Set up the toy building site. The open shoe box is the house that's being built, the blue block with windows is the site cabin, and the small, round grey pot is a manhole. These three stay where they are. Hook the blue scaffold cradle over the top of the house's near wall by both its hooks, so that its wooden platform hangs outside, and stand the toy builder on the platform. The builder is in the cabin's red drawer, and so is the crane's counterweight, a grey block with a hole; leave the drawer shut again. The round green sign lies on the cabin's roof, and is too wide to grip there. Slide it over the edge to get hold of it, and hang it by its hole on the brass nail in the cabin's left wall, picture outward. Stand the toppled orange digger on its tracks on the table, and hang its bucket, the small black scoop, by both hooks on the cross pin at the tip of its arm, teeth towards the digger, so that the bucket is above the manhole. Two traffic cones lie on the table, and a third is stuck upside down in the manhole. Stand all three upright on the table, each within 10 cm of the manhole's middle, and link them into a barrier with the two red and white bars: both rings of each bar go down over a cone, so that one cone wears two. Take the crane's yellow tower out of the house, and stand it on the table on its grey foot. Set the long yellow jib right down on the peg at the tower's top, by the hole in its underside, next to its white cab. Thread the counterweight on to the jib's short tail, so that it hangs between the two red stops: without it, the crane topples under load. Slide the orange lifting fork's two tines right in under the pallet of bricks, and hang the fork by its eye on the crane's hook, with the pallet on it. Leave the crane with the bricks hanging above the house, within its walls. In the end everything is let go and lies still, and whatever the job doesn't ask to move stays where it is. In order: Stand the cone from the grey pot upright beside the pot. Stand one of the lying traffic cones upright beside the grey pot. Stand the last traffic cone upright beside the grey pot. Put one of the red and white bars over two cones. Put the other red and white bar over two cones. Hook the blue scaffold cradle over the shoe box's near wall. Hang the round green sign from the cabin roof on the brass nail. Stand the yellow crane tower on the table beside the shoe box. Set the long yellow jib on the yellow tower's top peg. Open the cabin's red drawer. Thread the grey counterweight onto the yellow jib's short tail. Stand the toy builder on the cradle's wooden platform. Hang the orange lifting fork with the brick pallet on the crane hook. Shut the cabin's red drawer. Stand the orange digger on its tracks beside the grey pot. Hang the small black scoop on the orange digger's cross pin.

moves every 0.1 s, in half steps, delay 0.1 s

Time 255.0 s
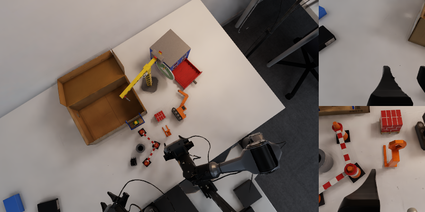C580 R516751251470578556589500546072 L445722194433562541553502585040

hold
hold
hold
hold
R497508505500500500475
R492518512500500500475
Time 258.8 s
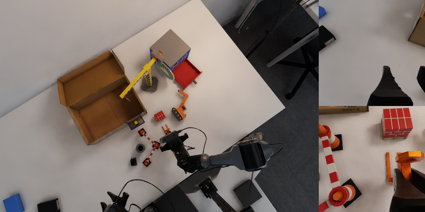C580 R512762261470578555588500547012 L445722194433562541553502585040

R485498546500494500490
R483500542
R480500540
R475498539
R479498527
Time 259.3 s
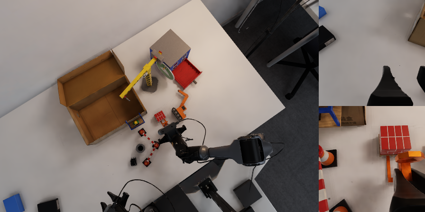C580 R509762270469578554587500549012 L445722194433562541553502585040

R481500521
R483500517
R482500519
R485500514
R486500513
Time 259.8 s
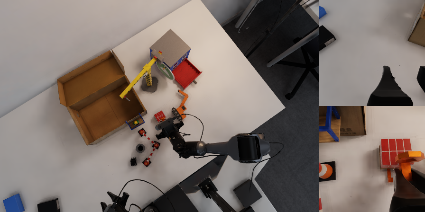C580 R506762275469578554587500550012 L445722194433562541553502585040

R486500513
R486500513
R488500511
R489500509
R491500506
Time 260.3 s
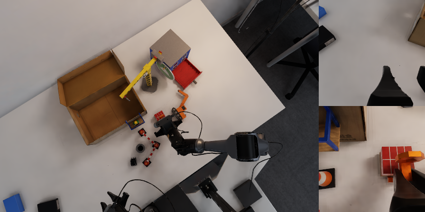C580 R505762278469578554587500550012 L445722194433562541553502585040

R493500503
R494500501
R494500501
R496500499
hold
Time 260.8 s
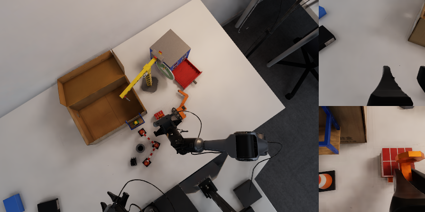C580 R504762279469578554587500550012 L445722194433562541553502585040

hold
hold
R498492499
R500486500
R504468498
R509452497
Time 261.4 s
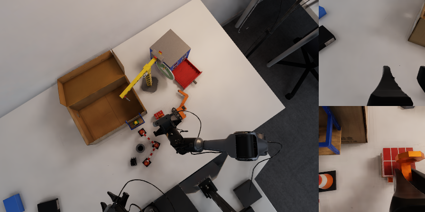C580 R504762278469579554587500550012 L445722194433562541553502585040

R522426496503500502490
R535406495507500505490
R541392494507498505490
R543390491508494503490
R528390495508488503490
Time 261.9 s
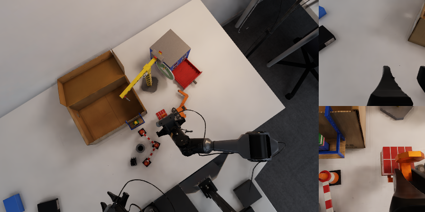C580 R508748277467578554586502551012 L445722194433562541553502585040

R512392501508484503490
R482400509508478503490
R456402514507476505490
R434414522505476506490
R423428527507476505490
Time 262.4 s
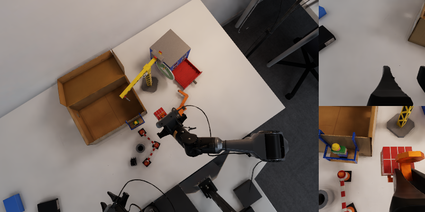C580 R504730278458576550578502562012 L445722194433562541553502585040

R415450528505476503490
R410462528506476502490
R409470527505478503490
R407470526505478506490
R423474527504482505490
